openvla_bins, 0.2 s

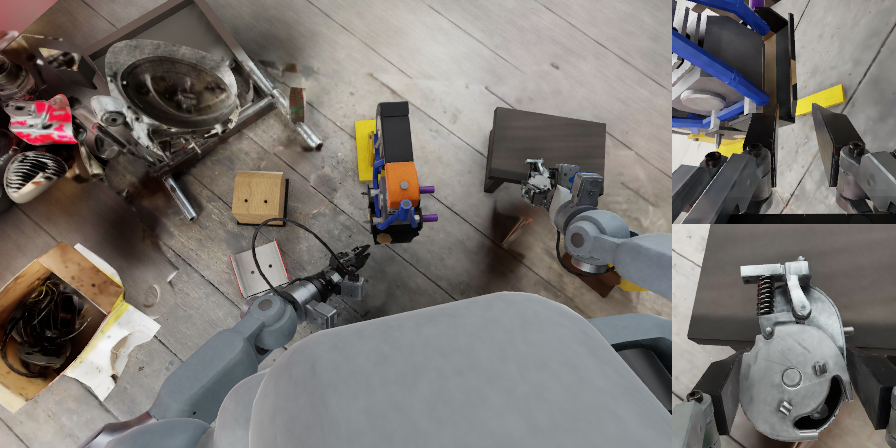R 465 -93 1085, 3 -39 92, 100 7 -1, 60. L 70 62 1060, 64 -42 64, 4 85 52, 22. Camera 1203, 0 -24 -97

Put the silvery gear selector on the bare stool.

138 115 128 129 129 129 48 128 128 128 128 128 128 57
